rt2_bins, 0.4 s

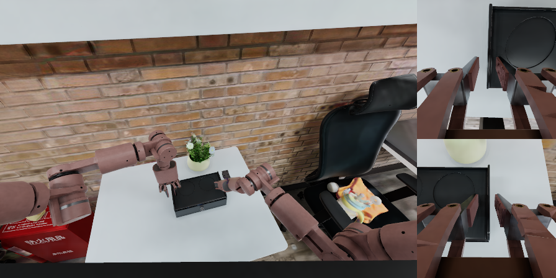R 531 -66 99, 56 15 -82, 26 -97 1, 27. L 480 166 100, -4 0 -100, 27 -96 -1, 27. Base. Camera 58 1 839, 72 0 -69, -1 -100 0

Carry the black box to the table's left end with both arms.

0 128 128 125 128 128 128 173 128 128 124 128 128 128 174 128 128 128
